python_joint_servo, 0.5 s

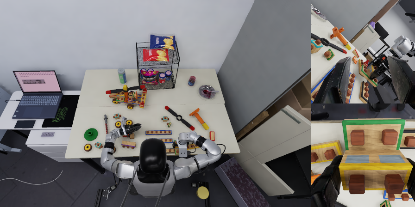R joints -60 -81 64 -25 -21 -41 68, 190 -173 69, 1 0 -100, -2 100 0, 63. L joints -30 46 -14 20 -74 37 -68, 302 92 150, 26 -95 18, -69 -5 72, 45. Camera -157 8 1169, 53 -2 -85, -1 -100 2
right.servo_j([-1.051, -1.419, 1.121, -0.442, -0.366, -0.722, 1.194])
right.gripper.move(0.063)
left.servo_j([-0.522, 0.805, -0.250, 0.342, -1.292, 0.650, -1.192])
left.gripper.move(0.045)

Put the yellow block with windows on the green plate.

right.servo_j([-1.028, -1.416, 1.129, -0.531, -0.374, -0.630, 1.220])
right.gripper.move(0.023)
